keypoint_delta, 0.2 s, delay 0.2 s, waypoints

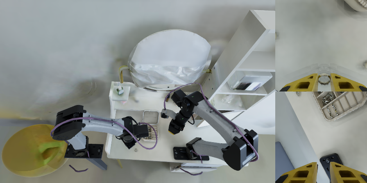R 200 749 270, -35 89 -30, 47 44 77, 16. L -29 864 246, 1 100 8, 62 5 -79, 15. Camera 896, 2 82 57, 100 -3 0

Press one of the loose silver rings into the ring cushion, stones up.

R500500499502502505498498498 L528479492505495551527483552
